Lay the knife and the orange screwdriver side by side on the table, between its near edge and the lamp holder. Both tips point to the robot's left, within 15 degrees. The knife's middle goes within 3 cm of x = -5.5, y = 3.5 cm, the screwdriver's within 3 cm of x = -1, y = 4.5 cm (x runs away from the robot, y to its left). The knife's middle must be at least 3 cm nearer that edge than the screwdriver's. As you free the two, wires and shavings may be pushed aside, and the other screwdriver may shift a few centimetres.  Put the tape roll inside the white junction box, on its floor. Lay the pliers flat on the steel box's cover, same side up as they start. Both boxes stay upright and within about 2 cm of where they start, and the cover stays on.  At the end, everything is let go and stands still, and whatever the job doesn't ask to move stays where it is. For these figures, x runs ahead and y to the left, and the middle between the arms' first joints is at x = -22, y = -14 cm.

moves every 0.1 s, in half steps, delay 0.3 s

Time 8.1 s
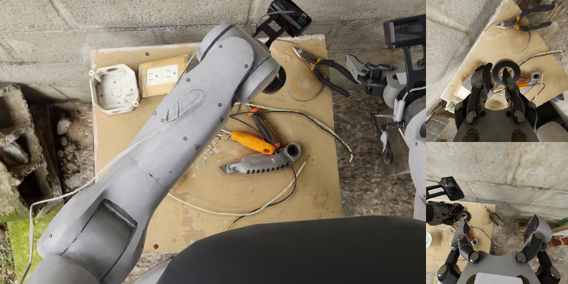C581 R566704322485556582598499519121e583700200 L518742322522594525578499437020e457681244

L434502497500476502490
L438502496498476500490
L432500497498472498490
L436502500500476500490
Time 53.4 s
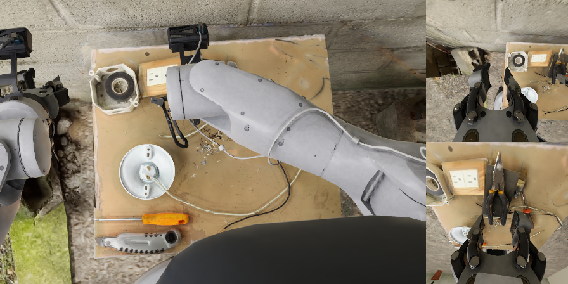C581 R495743310496597523598499519058e569674261 L429722310493582557599499514027e402679202

R565472495512480503500
R540486497506488500500
R532488498504490500500
R528486496506488502500
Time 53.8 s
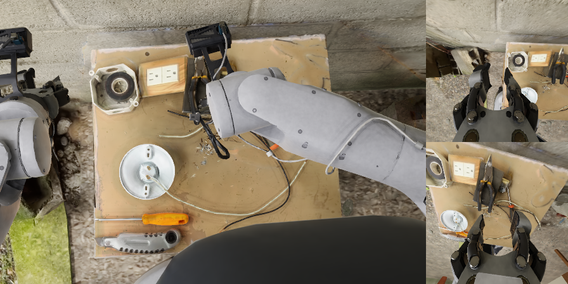C581 R508733309489595531594500535058e586672261 L429722310493582557599499514027e402679202

R532486498506492502500
R526490496504494500500
R520492497502494500500
R516494497502494502500
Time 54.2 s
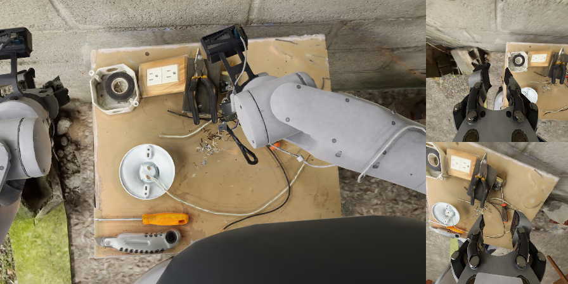C581 R513731308486593533591499542058e595671259 L429722310493582557599499514027e402679202

R516494499504494502500
R514494497
R514494497502496500500
R512494499
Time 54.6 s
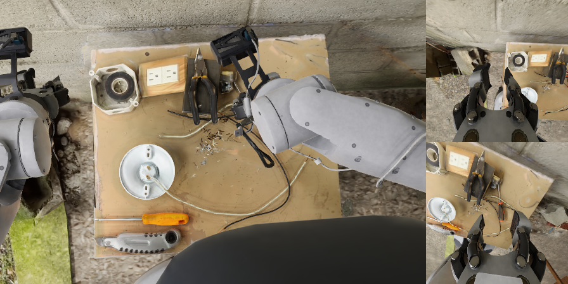C581 R517729307483592534589499546058e600670257 L429722310493582557599499514027e402679202

R508498501
hold
hold
hold
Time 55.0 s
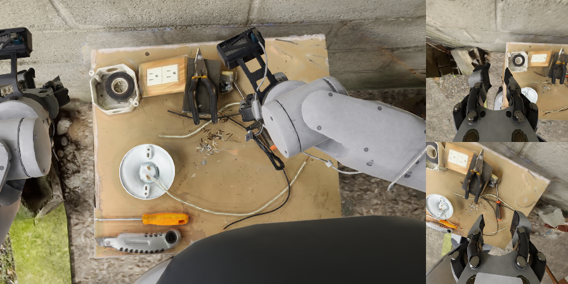C581 R519728307483592535588498547058e602670256 L429722310493582557599499514027e402679202

hold
hold
hold
hold
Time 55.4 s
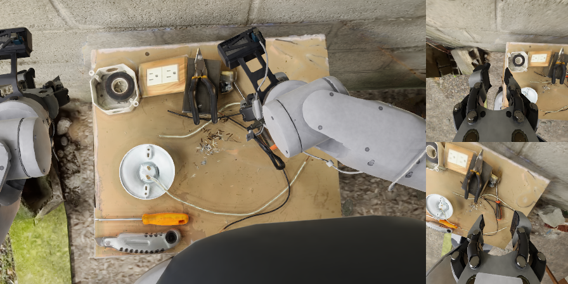C581 R519728307483592535588499547058e602670256 L429722310493582557599499514027e402679202

hold
hold
hold
hold
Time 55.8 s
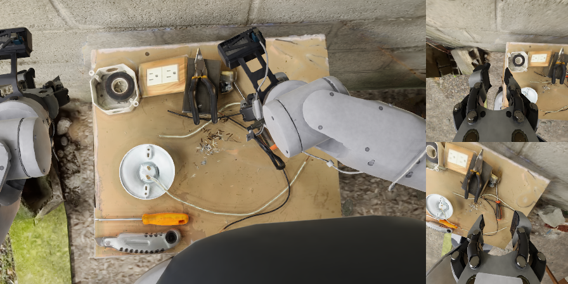C581 R519728307483592535588499547058e602670256 L429722310493582557599499514027e402679202

hold
hold
hold
hold
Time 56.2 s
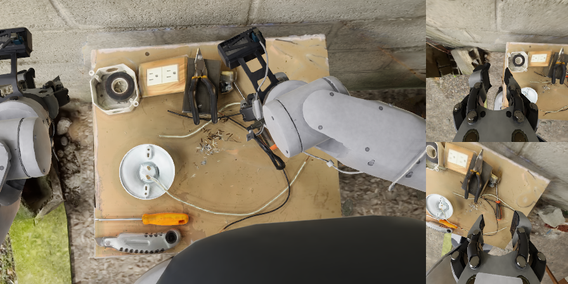C581 R519728307483592535588499547058e602670256 L429722310493582557599499514027e402679202

done
